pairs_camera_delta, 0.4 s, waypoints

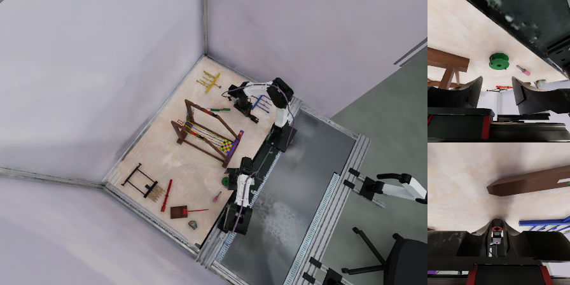R 226 -197 1399, 12 37 92, 65 -73 21, 25. L 80 225 1223, -23 28 93, 1 96 -28, 72. Camera 1298, 1 -28 -96

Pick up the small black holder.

R: position x=-3 y=-10 z=-35 rotation rx=+0.0 ry=+1.5 rz=+5.1 grip=-25 | L: position x=+0 y=+0 z=+0 grip=-1
